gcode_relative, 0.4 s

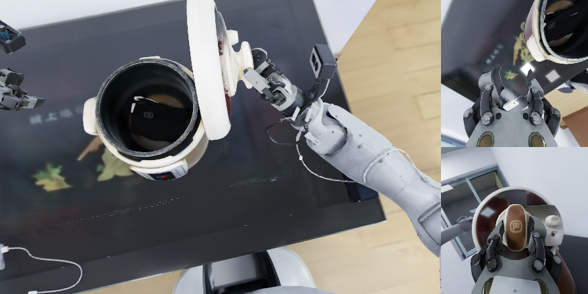R 506 -77 389, 48 66 58, 85 -20 -49, 48. L 571 367 325, 25 -24 -94, -70 -71 0, 49. Camera 237 35 919, 23 -5 -97, -22 -98 0

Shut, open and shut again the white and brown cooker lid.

T1 G91 G1 X4.3 Y39.4 Z9.2 A-13.4 B1.6 C-0.1 S32.3
T2 G91 G1 X-0.2 Y0.3 Z0.1 A0.0 B0.0 C0.0 S50.1
